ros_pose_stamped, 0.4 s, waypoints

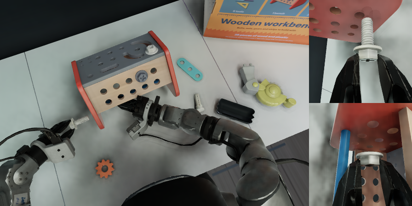R 338 36 88, 63 77 -8, 7 4 100, 21. L 312 178 97, 52 -68 -52, -72 -4 -69, 20. Camera 103 10 739, 28 -11 -95, -36 -93 0
right_pose: {position: {x: 0.3379, y: 0.0360, z: 0.0877}, orientation: {x: 0.257, y: 0.688, z: 0.642, w: 0.219}}
right_gripper: {position: 0.0213}
left_pose: {position: {x: 0.3124, y: 0.1779, z: 0.0975}, orientation: {x: -0.526, y: 0.694, z: -0.492, w: 0.005}}
left_gripper: {position: 0.0204}

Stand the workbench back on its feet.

right_pose: {position: {x: 0.3197, y: 0.0249, z: 0.0734}, orientation: {x: 0.265, y: 0.701, z: 0.623, w: 0.224}}
right_gripper: {position: 0.0000}
left_pose: {position: {x: 0.2833, y: 0.1773, z: 0.1083}, orientation: {x: -0.522, y: 0.688, z: -0.504, w: 0.006}}
left_gripper: {position: 0.0000}
